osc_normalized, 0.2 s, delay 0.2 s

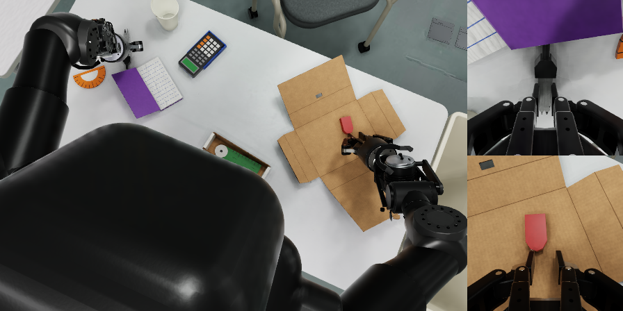R 436 -266 29, 42 28 -86, 55 -84 0, 28. L 393 446 16, 35 22 -91, -51 86 1, 16. Camera 89 -55 1047, 15 7 -99, 44 -90 0

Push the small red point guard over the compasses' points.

[0.066, 0.056, -0.019, 0.005, -0.007, 0.002, -0.14, 0.000, 0.000, 0.000, 0.000, 0.000, 0.000, 1.00]
